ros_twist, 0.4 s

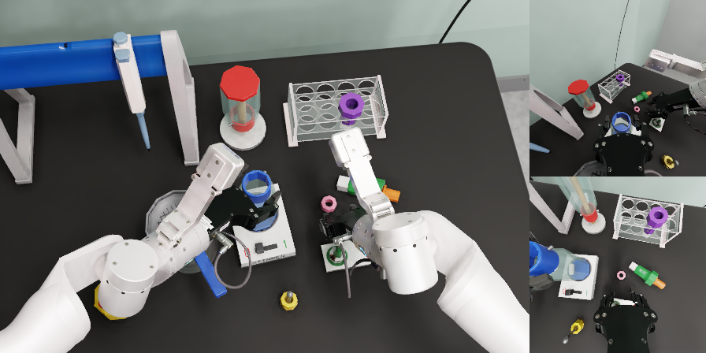R 504 -176 61, 52 13 -85, 23 -97 -1, 36. L 535 -45 143, 59 -66 -46, -74 -67 0, 57. Camera 179 -19 1007, 39 -4 -92, -11 -99 0

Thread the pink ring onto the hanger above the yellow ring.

right_twist: {linear: {x: 0.010, y: 0.002, z: -0.001}, angular: {x: 0.02, y: -0.10, z: 0.00}}
right_gripper: {position: 0.038}
left_twist: {linear: {x: -0.016, y: 0.018, z: 0.011}, angular: {x: 0.00, y: 0.00, z: 0.00}}
left_gripper: {position: 0.058}
